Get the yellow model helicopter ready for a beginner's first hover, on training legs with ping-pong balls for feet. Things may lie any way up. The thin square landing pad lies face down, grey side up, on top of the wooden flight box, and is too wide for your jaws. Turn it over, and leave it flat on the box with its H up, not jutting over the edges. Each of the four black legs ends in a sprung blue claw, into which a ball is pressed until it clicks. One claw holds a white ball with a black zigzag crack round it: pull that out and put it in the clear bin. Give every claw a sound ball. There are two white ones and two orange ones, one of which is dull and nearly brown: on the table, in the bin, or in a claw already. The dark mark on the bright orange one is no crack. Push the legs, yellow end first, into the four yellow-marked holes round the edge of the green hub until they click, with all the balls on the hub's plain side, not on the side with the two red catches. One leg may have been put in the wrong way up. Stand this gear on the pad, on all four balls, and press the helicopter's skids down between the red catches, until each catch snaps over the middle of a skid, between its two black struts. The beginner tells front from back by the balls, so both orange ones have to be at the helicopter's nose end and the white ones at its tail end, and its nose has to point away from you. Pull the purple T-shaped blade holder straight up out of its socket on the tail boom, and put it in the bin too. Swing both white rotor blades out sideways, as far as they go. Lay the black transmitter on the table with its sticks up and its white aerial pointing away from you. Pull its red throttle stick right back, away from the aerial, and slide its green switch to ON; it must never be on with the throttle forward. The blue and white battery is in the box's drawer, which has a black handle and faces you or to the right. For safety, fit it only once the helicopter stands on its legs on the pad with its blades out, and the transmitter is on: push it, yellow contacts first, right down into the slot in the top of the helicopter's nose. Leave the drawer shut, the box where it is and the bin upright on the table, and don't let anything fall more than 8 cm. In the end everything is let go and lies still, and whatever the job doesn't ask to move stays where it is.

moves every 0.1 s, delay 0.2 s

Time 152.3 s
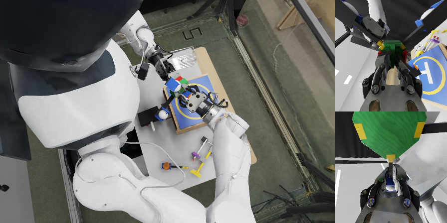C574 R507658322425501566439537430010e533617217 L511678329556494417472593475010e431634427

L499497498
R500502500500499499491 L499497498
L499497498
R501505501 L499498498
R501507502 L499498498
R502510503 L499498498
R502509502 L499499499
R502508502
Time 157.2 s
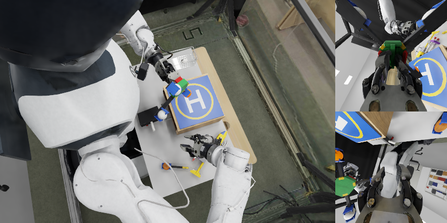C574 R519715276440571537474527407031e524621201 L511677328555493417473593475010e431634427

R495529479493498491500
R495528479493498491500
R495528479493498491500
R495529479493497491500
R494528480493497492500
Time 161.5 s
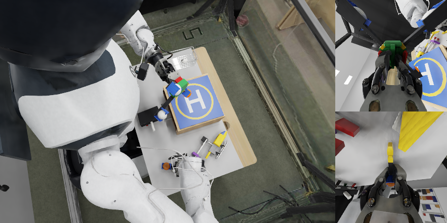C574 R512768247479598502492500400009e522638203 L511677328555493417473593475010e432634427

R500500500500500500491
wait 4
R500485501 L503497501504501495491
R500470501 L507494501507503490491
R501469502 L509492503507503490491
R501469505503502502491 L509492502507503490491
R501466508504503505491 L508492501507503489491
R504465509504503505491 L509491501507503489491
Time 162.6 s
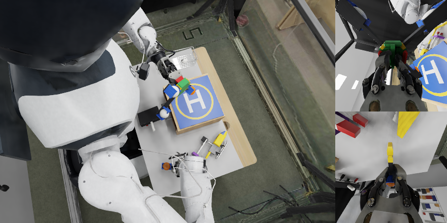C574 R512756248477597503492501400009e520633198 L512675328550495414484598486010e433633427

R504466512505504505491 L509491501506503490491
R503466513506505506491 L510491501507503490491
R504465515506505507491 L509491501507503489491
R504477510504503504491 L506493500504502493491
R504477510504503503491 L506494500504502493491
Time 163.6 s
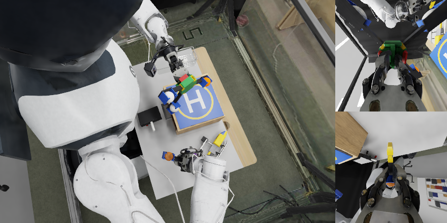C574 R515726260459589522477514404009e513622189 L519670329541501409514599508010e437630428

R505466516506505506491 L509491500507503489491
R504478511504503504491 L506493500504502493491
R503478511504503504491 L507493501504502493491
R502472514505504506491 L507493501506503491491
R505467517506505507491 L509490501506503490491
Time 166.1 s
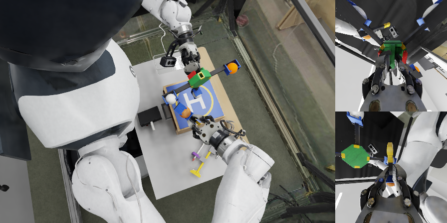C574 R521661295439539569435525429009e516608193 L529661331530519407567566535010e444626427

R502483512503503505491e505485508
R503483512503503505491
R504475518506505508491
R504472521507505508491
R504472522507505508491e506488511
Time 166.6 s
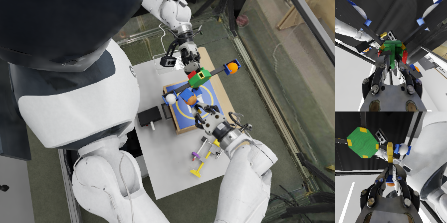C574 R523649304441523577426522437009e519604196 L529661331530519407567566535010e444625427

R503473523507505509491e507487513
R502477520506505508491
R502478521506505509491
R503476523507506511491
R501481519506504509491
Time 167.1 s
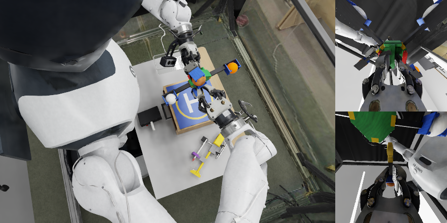C574 R526635316448504585416517448009e522600201 L529661331530519407567566535010e443625427

R500485517506503507491
R502486517506504507491
R501488514505503507491
R500491511504503506491
R499494508502502504491
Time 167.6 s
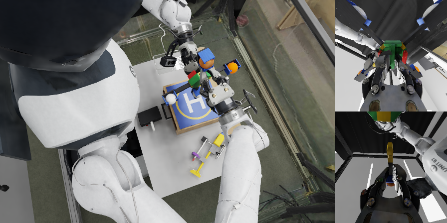C574 R529626325456487589410510457009e524600205 L529661331530519407567566535010e443625427

R498502505e503498506
R500506503501500501491
R501508502501501502491
R501508502
R500507502 Le503496500
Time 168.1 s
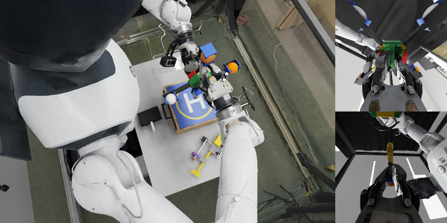C574 R529626327459483589409508459009e526600208 L529661331530519407567566535010e444625427

R501507502501500501491 Le503495500
R501506502
R500503501
hold
hold
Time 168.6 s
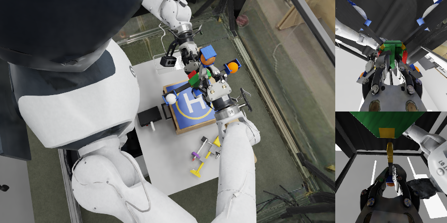C574 R529629328459482589409506460009e528602209 L529661331530519407567566535010e444624427

hold
hold
hold
hold
hold
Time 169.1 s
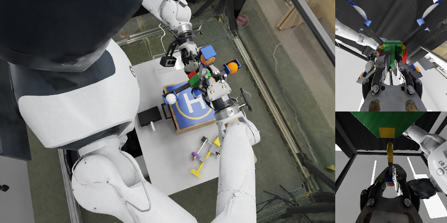C574 R529629328459482589409507460009e528602210 L529661331530519407567566535010e444624427

R502501499502498503491
R504503497505495505491
R505506498504495504491
R504505500
R501502501
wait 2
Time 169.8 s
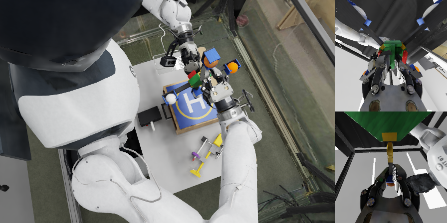C574 R531630327455475586411504455009e530605213 L529661331530519407567566535010e444624427

R500503500
R500506499499501500491
R500507500
R500506500
R500506500
R501507500
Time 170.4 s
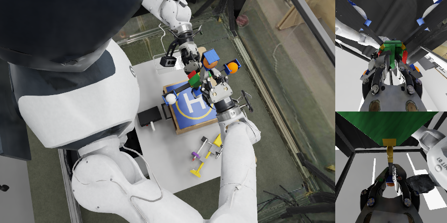C574 R530632327456475586411504456009e530606213 L529661331530519407567566535010e444624427

R501508500
R501509500
R500507500
R500507500
R500507500
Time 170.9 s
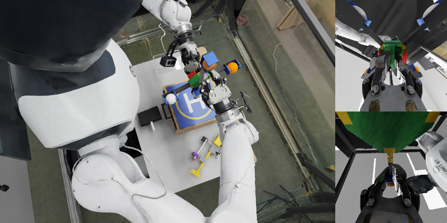C574 R530635327456475586410504456009e531607214 L529661331530519407567566535010e444624427

R501507500
R501507500
R500508501
R500507501
R500507500
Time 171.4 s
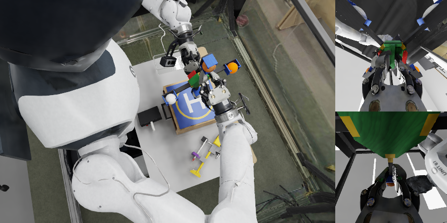C574 R531638327456475586410504456009e532609215 L529661331530519407567566535010e444624427

R500508500
R500507500
R500508500
R500509500
R500507500
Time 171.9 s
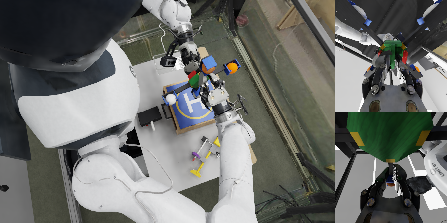C574 R531640327456475586410504456009e532610216 L529661331530519407567566535010e444624427

R500505500
R500504500
R500504500
R499504500
R499504500
R500504500
R499504500
R499504500
R499504500499500500523
R499503500499500500523
R500502500499500500518
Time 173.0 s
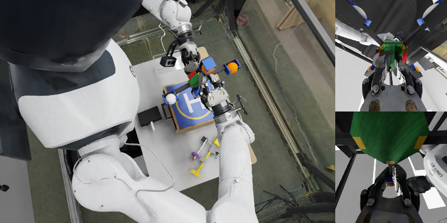C574 R531641328456475586410504456014e533611216 L529661331530519407567566535010e444624427

hold
hold
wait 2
R506503487 L504494503504499505491
R513507474 L507486506508497509491
R517508474 L507482506508496506491
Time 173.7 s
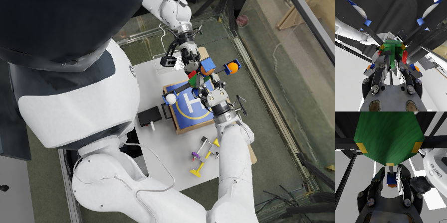C574 R531643326455476586411504454031e532611215 L530660331530522407564568537010e444623428

R516506473500500498500 L507483506509496506491
R515504468500498496500e491510481 L508485507510496509491
R514503476500500497500e492510483 L507486505508497506491
R505492487501498492500 L506490504509497506491
R494484491501493485500 L506494504511495510491
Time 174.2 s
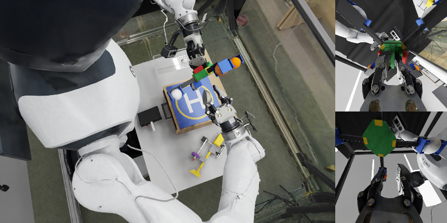C574 R538646312453478585412507453031e529613209 L534653335532541415550569552010e446615428

R490484490503494482500 L508495503512495511491
R487492489504494482500 L507499502512495511491
R480502488505495482500 L507506502512495511491
R477507487506496482500e489508483 L506511501512495511491
R475515486506497485500e487513481 L504516499511495511491
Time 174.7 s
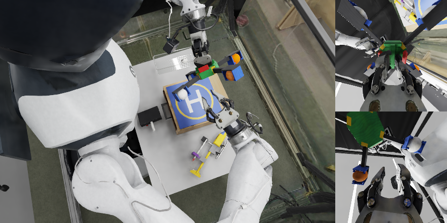C574 R530643307438491578425535444031e526612204 L536654336528565429530565570010e452610426

R476519487507498486500 L503517499511495510491
R481517490505499490500 L502514500508496508491
R482518491504500492500 L502515499507497507491
R479524490505500490500 L502519500508497508491
R477526489505500490500 L502521498508497508491
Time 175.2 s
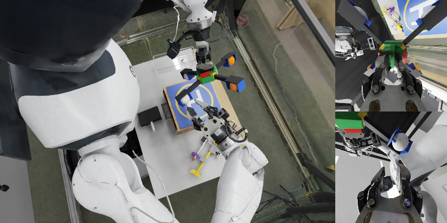C574 R519652301434500576438558446031e521615197 L538662336521580443513555582010e462606421

R486515493503500495500e491511490 L502513500505497504491
R486516494503501496500e490512490 L501515500505498505491
R482523493505502492500 L501521500507497507491
R478528491505502492500 L501526498509496508491
R486518494503501495500 L501517499506497505491
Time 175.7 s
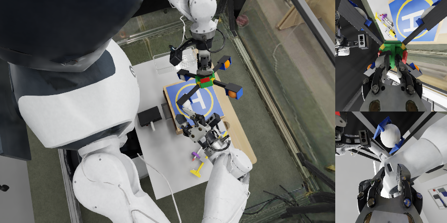C574 R510663296435504576448571452031e517620192 L538671335513588454503546589010e469605416

R486519494503501495505 L500519499505498505491
R483525493504502493505 L500526500507497507491
R479529491504502493500 L498531498508497509491
R486519494503501496500 L499520499505497505491
R486519495502502496500 L500521499506497505491
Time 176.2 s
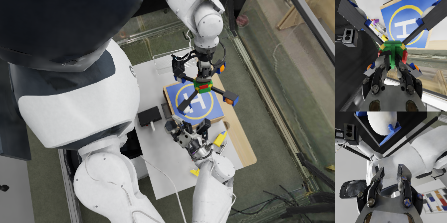C574 R501676293438507578458581459036e513623189 L538683333505594466493535594010e478607409

R484527495503503493500 L500527499507497507491
R480530493503503494500 L498532497508497509491
R486520495502502497500e494510497 L499522500506497506491
R487520495502502496500e495510497 L499522499505497506491e513499481
R486527496503503493500 L499527500507496507491e516500475
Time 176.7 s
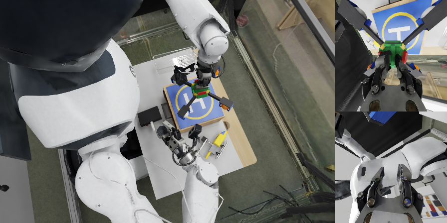C574 R493687291442509581464586464036e511627188 L537694332496597476486523596010e485609400

R482532494503503493500 L500531501509497507491
R487522495501502496500 L501520501506497505491
R488522496501502496500 L499521500506497506491
R487528497502503493500 L499525501507496507491
R481534495501503494500 L498529500508496508491e514507465
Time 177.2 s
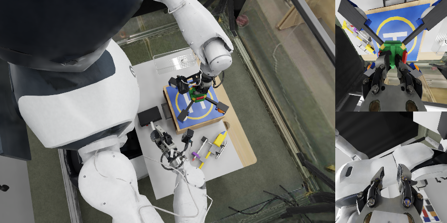C574 R487700289447512584474592471036e511631189 L537705331486598486478511597010e492611389

R487522496501502496500 L499520501506497506491e510501473
R488523497501502496500e497514502 L503508504504500501491
R488529499501503493500e496519504 L503501504
R483534498501503493500 L501500502
R488522498501502496500 L501500502
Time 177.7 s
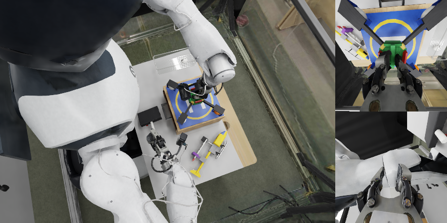C574 R481714288453516587485596475036e511638191 L536713331479598493475502597010e496613379

R489523499500502495500 L501500502e501492495
R490530501500503492500 L501500502e502490494
R486534501500502492500 L502500503
R490523500500501495500e490518502
R493523503499502495500e488518501
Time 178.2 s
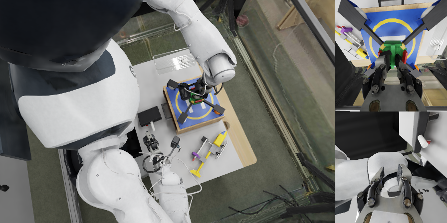C574 R475729288460520589497597476036e510646195 L537713331479598494475501597010e496611378

R495531505499503491500
R492533506498502491500 Le501491493
R493523504498501495500 Le501490493
R498518506498501495500 L502499503
R501518508498500494500
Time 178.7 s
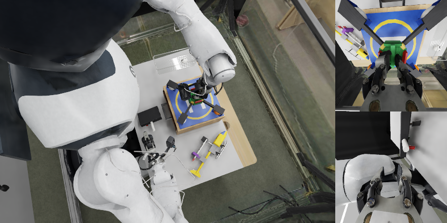C574 R471742290465527590508596474036e507655198 L536713331479598494475501597010e496610377

R501514508498500495500
R501512506498500496500e494507502
R501509505499500497500e494507501 Le501492493
R501508504499500497500 Le501491492
R501507504 L501500502
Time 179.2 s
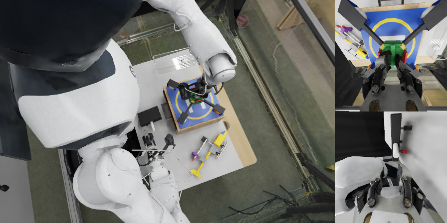C574 R472749293468533589516594471036e506659200 L536713331479597492474502597010e496608376

R501507504499500498500
R501507503499500497500
R501506503
R501504502499501499500
R501502501 Le501494494
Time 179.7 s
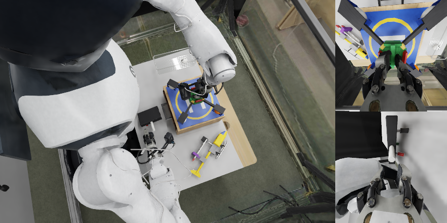C574 R472752295469535588520593470036e505661202 L536713331479598493474501597010e497607375

Le501495495
hold
hold
hold
hold
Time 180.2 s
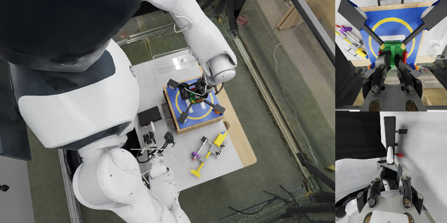C574 R472753296470536588521593469036e505661202 L537713332480598494475501597010e497606374

hold
hold
hold
hold
hold
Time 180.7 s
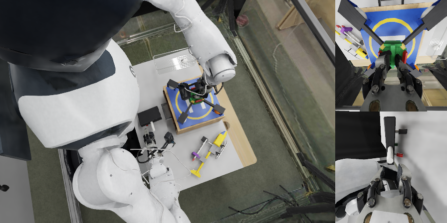C574 R472753296470536588521593469036e505661202 L537713331479598493474501597010e497606373

L500507499500501500491
L501513499500503499491
L501515500500503499491
L500512501500502499491
L500510501
L499507500501501500491
L500507500
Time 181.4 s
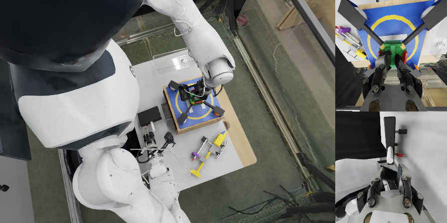C574 R472753296470536588521593469036e505661202 L537718331481598494478502598010e497609372

L500508500
L499509501
L499508500
L499505500
L499503501
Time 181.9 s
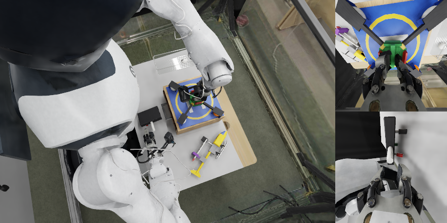C574 R472753296470536588521593469036e505661202 L537721331481598495479501598010e497611371

L499502501
L499502501
L499502501
L499502501
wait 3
L500500500500500500514
L500500500500500500513
L500500500500500500510
hold
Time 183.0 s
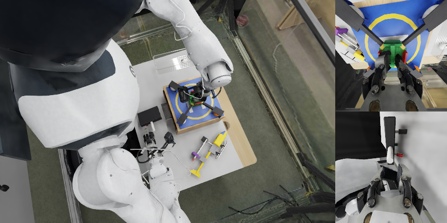C574 R472753296470536588521593469036e505662202 L537722331481598495479501598020e498612371

hold
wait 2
R496504510501501499500
R493507517502502498500
R493505514
R495505511
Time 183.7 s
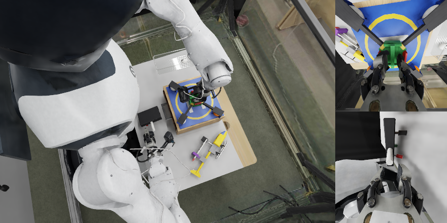C574 R471754299472535589522593470036e504663203 L537722331481598495479501598021e498612371

R497506512
R496504513
R498503507
R499503505
R499504506
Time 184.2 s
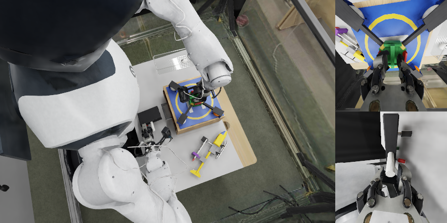C574 R469756304472535589522593470036e504667207 L537722331481598495479501598021e498612371

R498503508
R498503507
R498503507
R499503506
R500502504500500499464
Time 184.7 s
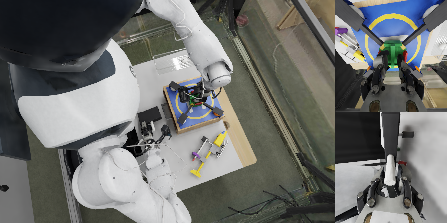C574 R468757307472535589522593470036e503669209 L537722331481598495479501598021e498612371

R500501501500500499464
R500501500499500500476
R500501500499500500476
R500501500500500500476
hold
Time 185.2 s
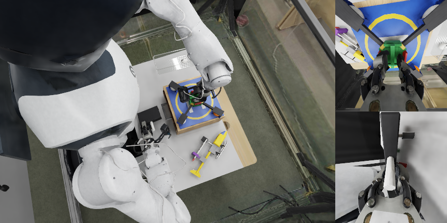C574 R468757308472535589522593470025e503669210 L537722331481598495479501598021e497611371

hold
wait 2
R500482500 L504480501
R500463500500499499490 L507461502
R500457501504495494490 L499461500494499503500
R499463502507491489490 L486471497488498506500
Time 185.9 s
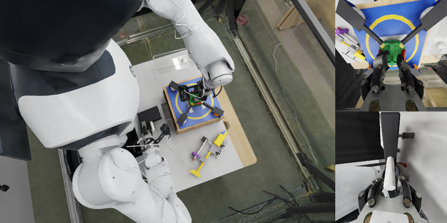C574 R468751307472537589523592469025e504666208 L539715332481598495479501598021e497609373

R499473502507490487490 L476484497485496509508
R500480502507490486490 L471491495484496510508
R500483501507490486490e500493493 L469495494483496510507
R500483501507490487490e500493493 L468495493483496511500
R501483502507490487490 L468495494483496511506
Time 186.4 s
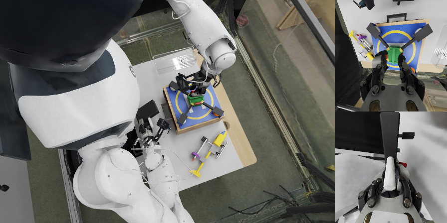C574 R467740307464535587550586486025e508659202 L528705330469590469472523593029e493604385

R501483502506490486490 L468495494483496511505
R503483503506490486490 L468495495483495511505
R503482503507489487490 L469494494483495511500
R505483503507490486490 L468494494483496511506
R506483502507490486490 L469494494483496511505
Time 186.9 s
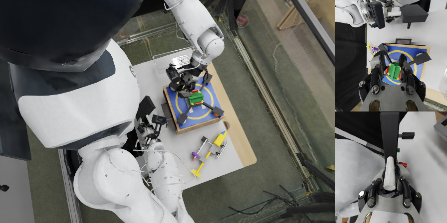C574 R468733308457536583570571506025e509655200 L513702327457569441459543580036e486611398

R506483502507489486490 L469495495483496511506
R507483503507489486490 L469495495483496511500
R508482503507490486490 L480497496490498507500
R508482503507490486490 L492500498497499503500
R509483503506489487490 L498499499
